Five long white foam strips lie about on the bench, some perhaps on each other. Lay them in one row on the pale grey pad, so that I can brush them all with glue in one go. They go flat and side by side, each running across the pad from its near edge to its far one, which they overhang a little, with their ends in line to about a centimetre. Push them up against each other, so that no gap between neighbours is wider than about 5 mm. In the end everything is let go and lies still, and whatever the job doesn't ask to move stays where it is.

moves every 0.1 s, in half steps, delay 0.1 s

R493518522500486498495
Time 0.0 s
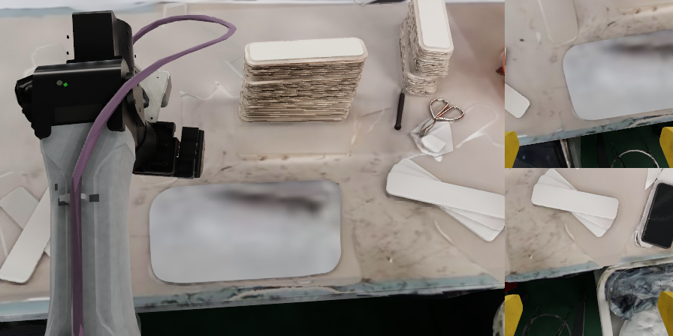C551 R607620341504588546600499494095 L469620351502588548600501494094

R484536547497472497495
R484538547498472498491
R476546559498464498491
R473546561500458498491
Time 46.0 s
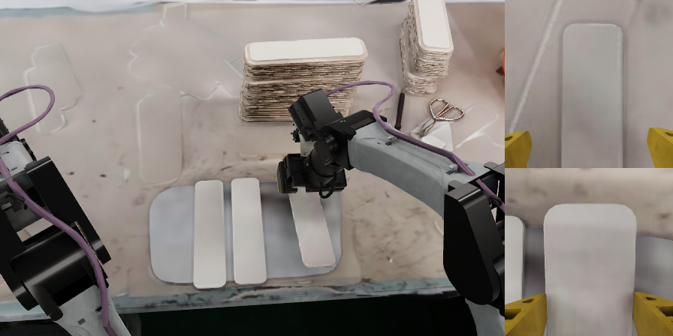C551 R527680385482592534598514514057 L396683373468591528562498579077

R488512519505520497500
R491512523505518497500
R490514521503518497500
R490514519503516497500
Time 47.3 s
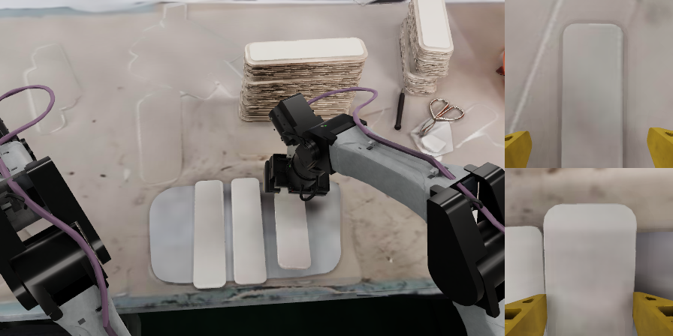C551 R521681385484592536599516505057 L396683373468591528562498579077

R507512515503506493500
R509512514503506493500
R507512515503506493500
R507512515503506493500
R507512515503506493500
R507512515503506493500
R507512515503506493500
R509512512503506493500
R508506507501504496500
R505500505
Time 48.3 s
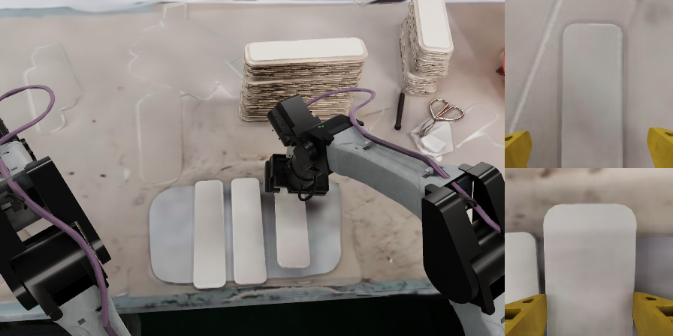C551 R522683386486592537599513503057 L396683373468591528562498579077

R503498503
R501498504
hold
hold
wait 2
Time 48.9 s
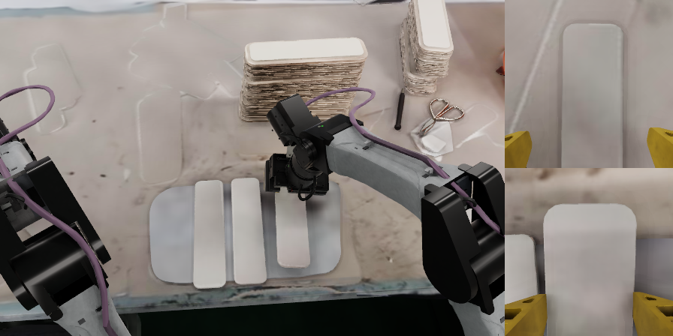C551 R522683386487592537599513503057 L396683373468591528562498579077

hold
R500504498 L502506500
R495506495500498498500 L505510497497502497500
R492510492 L507514496495502497500
R489512488498496498500 L511518494493502495500
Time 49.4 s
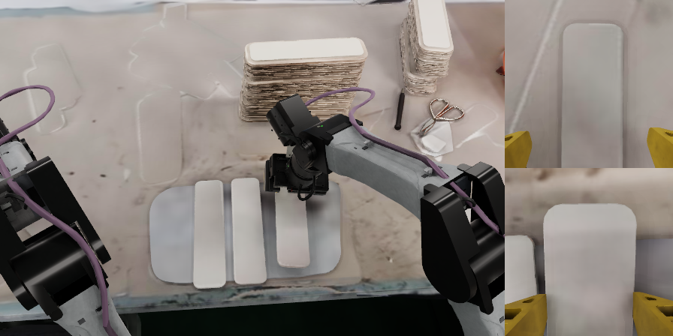C551 R522683386487592537599512503057 L396683373469591527562498579077

R487514487 L513520493493502495500
R489516488496496499500 L511518494493502495500
R491516488496496499500 L513518493493504495500
R491518488496496499500 L515518493490504494500
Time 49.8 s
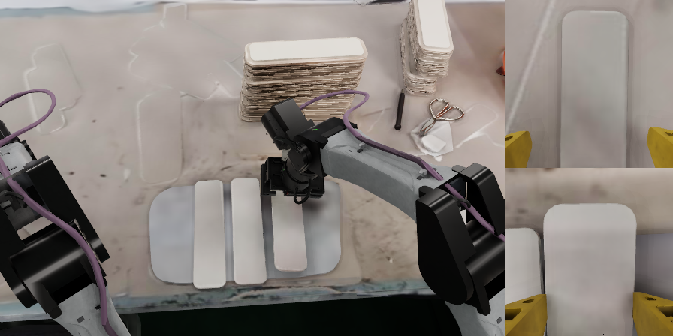C551 R520684385487592536599512504057 L397685372470592525562498579077

R489514488496496499500 L515518493491504496500
R486514485496494499500 L517518494491504496500
R486514485496494499500 L517516494493506495500
R486512485496494501500 L517516494493506495500
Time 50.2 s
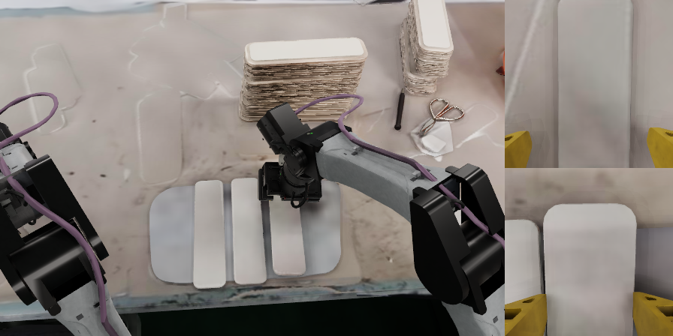C551 R519686384488593535599511505057 L399688371473594522562500578077

R493514487 L515520493493504495500
R496518491496496499500 L513524493492504493500
R498520492 L513522493493504495500
R500524490494498499500 L511522494493504495500
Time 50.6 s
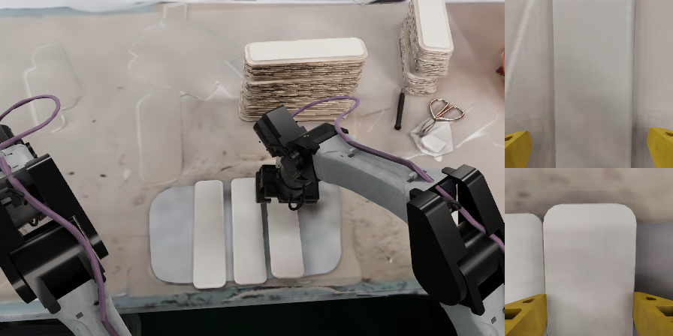C551 R518687383488593534599511506057 L399690371474594520563500578077

R500524490496498499500 L511518495493504495500
R498518490 L511516495495502495500
R500520490496498499500 L511518495495502495500
R500526490493498497500 L509518496495502497500
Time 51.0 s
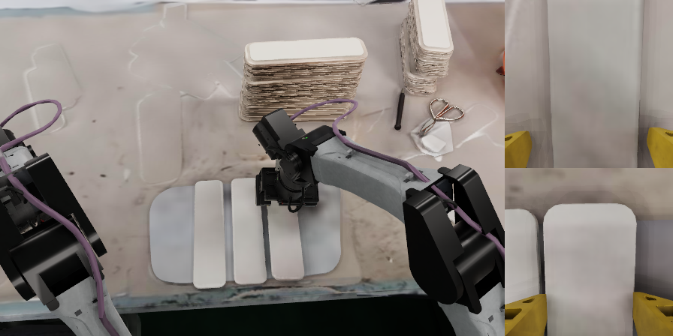C551 R518689383489594533599510506057 L400692370476595518563501578077

R500526490493498497500 L510514498
R500526490493498497500 L509518496495502497500
R500500500500500500500 L500500500500500500500
hold
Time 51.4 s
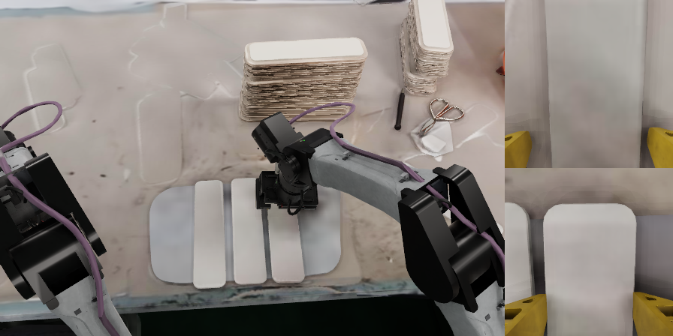C551 R518691382490594532599509506057 L400693370476596518563501578077

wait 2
R500500500500500500521 L500504500500500500495
R500498500500500500521 L500508500500500500495
R500498500500500500513 L500508500500500500491
R500496500 L500508500500500500491
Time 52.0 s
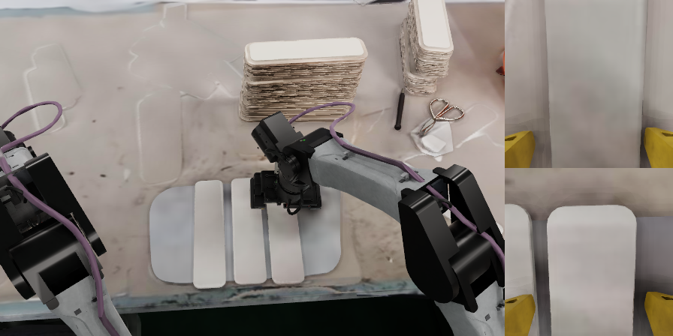C551 R518691382490594532599509506077 L400693370476596518563501578071

R506470507505502503500 L502510500500500500491
R512442516510504508500 L502510498500500500491
R539436518511496506500 L502488498498500498491
R564428519511488504500 L503468495498500498491
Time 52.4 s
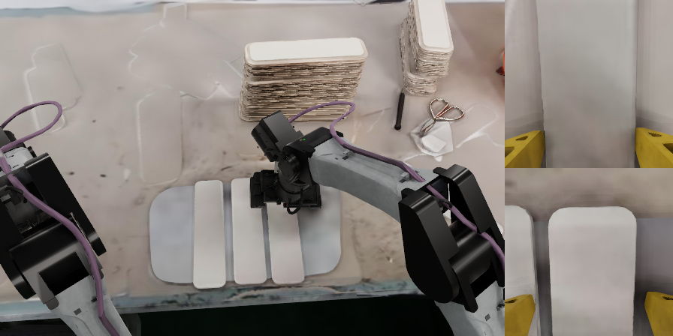C551 R518690383489594532599509506077 L400693370476595518563501578058

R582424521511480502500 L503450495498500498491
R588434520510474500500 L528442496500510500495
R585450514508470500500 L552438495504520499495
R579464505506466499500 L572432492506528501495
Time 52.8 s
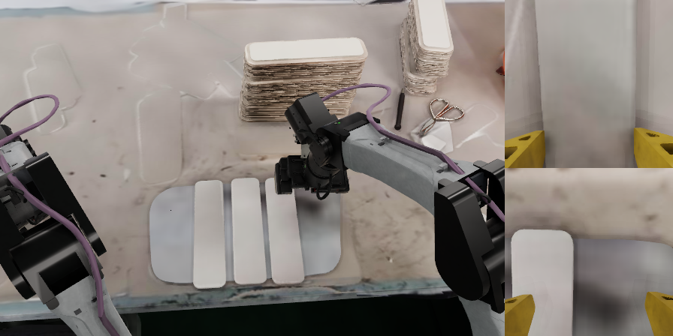C551 R532683387489593534599507511077 L400690371477596517564502577056

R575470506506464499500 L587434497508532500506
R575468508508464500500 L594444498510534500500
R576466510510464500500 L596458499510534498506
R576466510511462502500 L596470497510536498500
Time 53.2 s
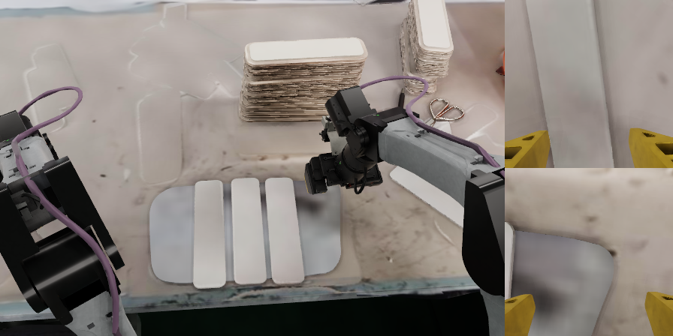C551 R546683388488594532597505522077 L412683370479595522574501567052

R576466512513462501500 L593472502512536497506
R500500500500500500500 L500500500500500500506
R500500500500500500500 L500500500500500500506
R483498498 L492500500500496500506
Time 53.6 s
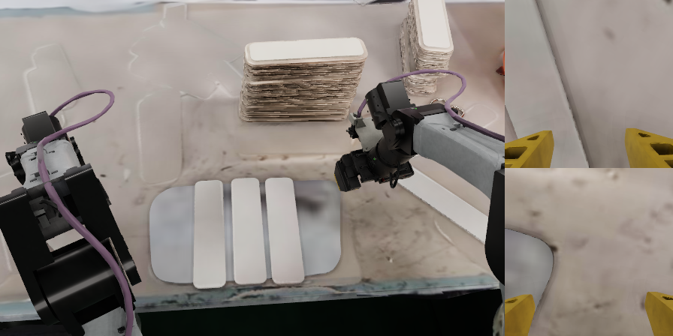C551 R558682390488594532596503529077 L422682370483595525582499558047

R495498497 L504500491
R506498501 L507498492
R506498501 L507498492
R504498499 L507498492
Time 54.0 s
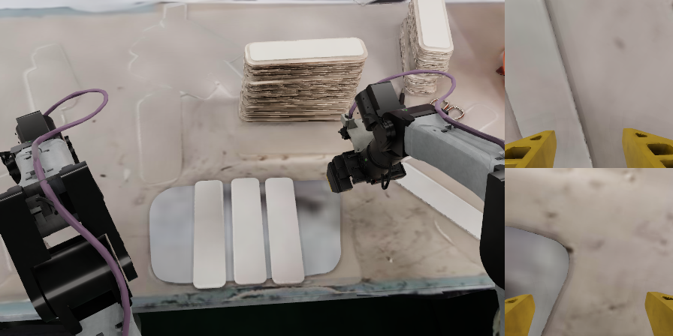C551 R555682390488594532595502530077 L421682370482595525581500559044

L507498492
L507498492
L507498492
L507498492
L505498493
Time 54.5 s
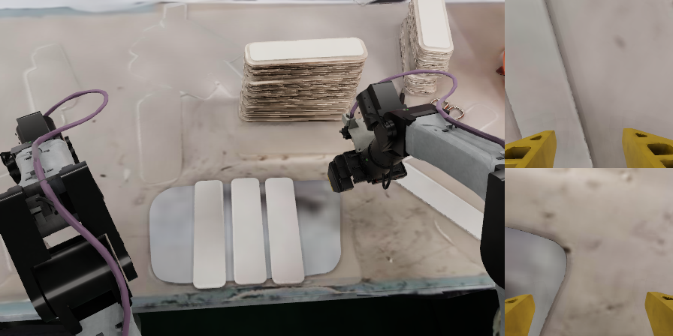C551 R556682390488594532596502529077 L421683369483595524581500559044

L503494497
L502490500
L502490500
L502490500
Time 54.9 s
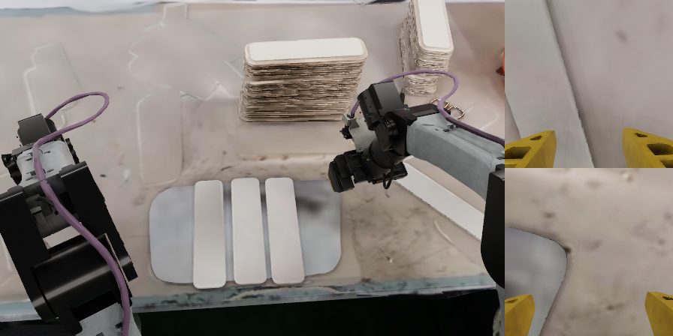C551 R556682390487594531595503530077 L421683369483596523581500559044

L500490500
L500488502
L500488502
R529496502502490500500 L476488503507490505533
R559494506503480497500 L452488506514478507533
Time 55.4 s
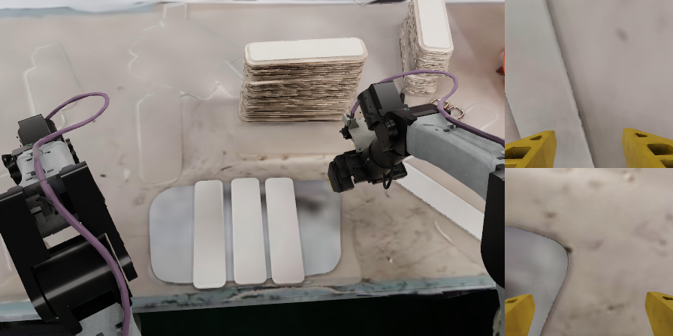C551 R556682390486594531595504531077 L421684369483596523581500559051

R572492509503476497500 L442486509516474509518
R578484511507472496500 L426490510519468512500
R574482510510464498500 L421494511519466512500
R561482505508464498500 L425498514517468513500
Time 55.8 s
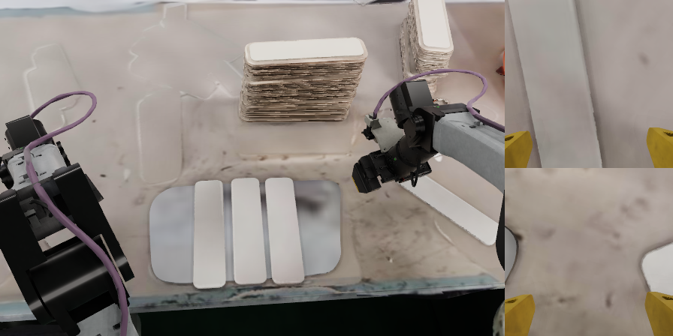C551 R569684392485594530592502538077 L415682369477594526573499568076

R561484505508462498500 L447504512512478508500
R559484506508462498500 L468506513507488505500
R557486506508464498500 L480502513505494503500
R534486507508472500500 L482502512505496503500
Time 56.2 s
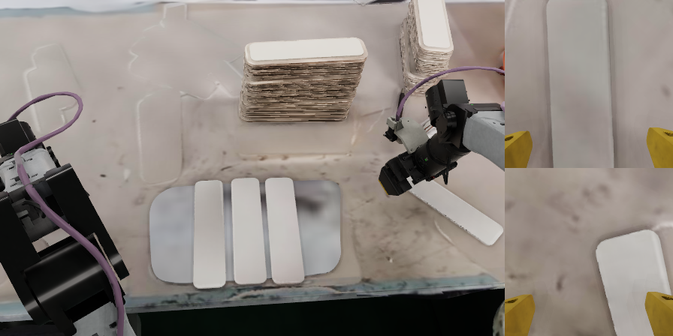C551 R581684392482594529586500552077 L409682369471592528566498575076

R524488509506474501500 L484502510505496503500
R521492510504478501500 L484502510
R519494510504480501500 L486502509
R518502508502482502500 L485504507
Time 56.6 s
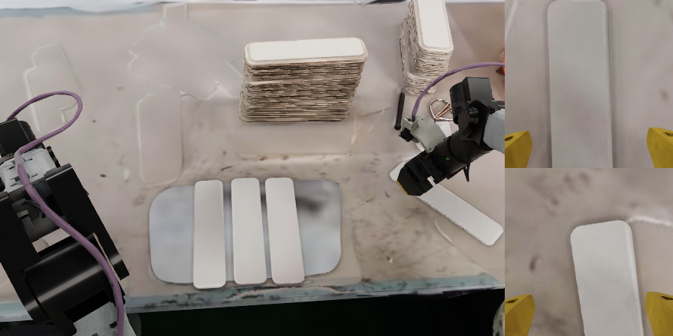C551 R587682393479593530580498561077 L408682370471591529565497576076

R519512504500486500500 L487504507
R513514503498488500500 L487504507
R509512504498488502500 L487504507
R510508506498488502500 L487504507
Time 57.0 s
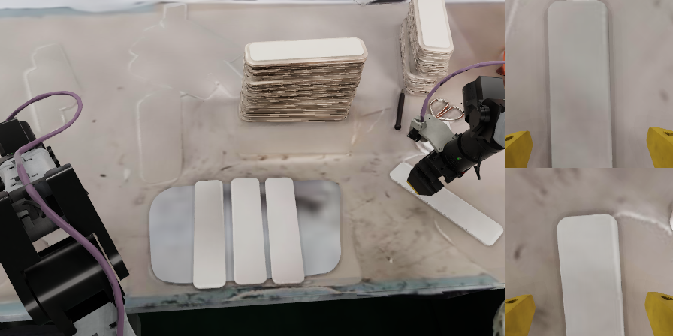C551 R591682394479593530576496565077 L408682370471591529565497576076

R511508506498490502500 L487504507
R507508505498492502500 L487504505
R500510502498494502500 L489500505
R495508503 L491496504
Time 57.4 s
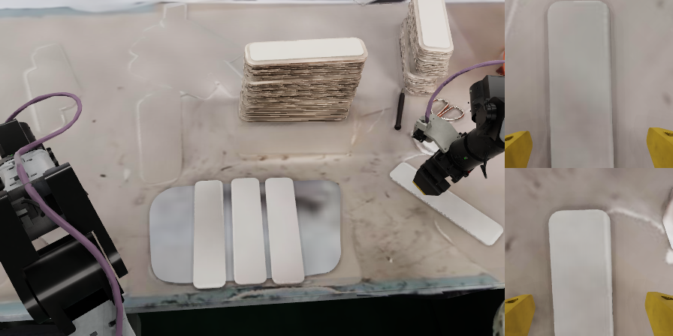C551 R594682394478593530573495568077 L408683370471591529565497576076

R493508504 L493494506
R495508503 L495494505
R495508503 L495494505
R495508503 L495494505
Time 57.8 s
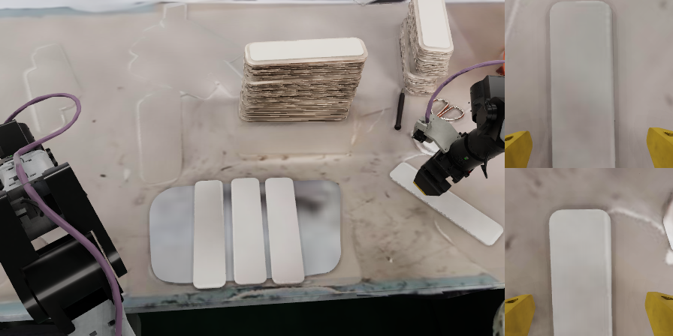C551 R594682394478593530573495569077 L407683370470591529565497576076

R495508503 L495494505
R495508503 L495494505
R494508501 L495494505
R496506499 L495494505
L495494505
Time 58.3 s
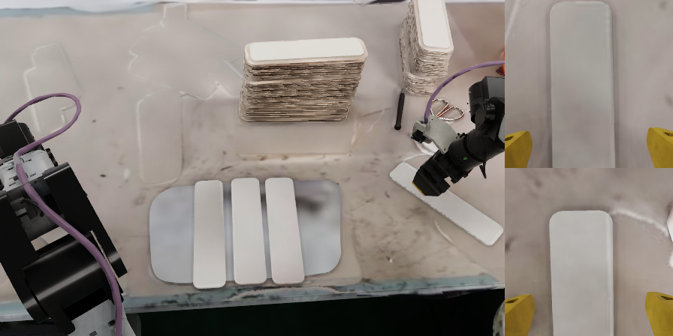C551 R593683394476593529572496569077 L407683370470591529565497576076

L495494505
L497494505
L497496503
hold
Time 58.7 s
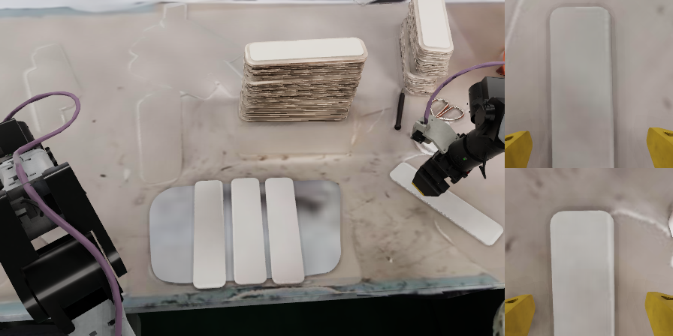C551 R593683394476593529572497569077 L407683371470591529565497576076

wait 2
R500504500498500500500 L500506498498500500500
R500510500 L500512498496500499500
R500510500496502501500 L499514496
R502512498 L499516496
R502512498496502501500 L501516494495502497500
